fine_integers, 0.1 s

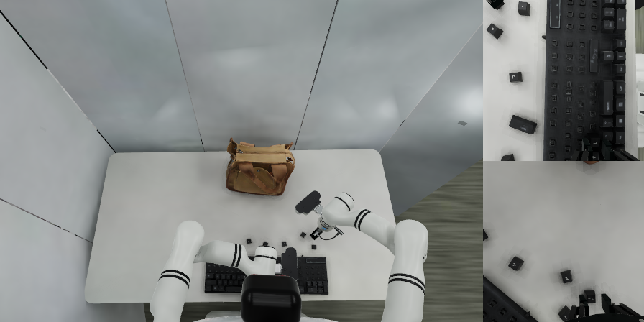R 355 -213 33, 0 0 -100, 68 -74 0, 25. L 197 3 41, 0 0 -100, -100 -1 0, 19. Camera 67 53 1246, 43 2 -90, 2 -100 -1
35548,-21332,3250,29237,11374,28,2503,19709,344,4058,22298,-22099,-57,1945

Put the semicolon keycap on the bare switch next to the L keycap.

35552,-21327,3268,29238,11368,33,2592,20267,1237,5089,23425,-20925,-56,1970
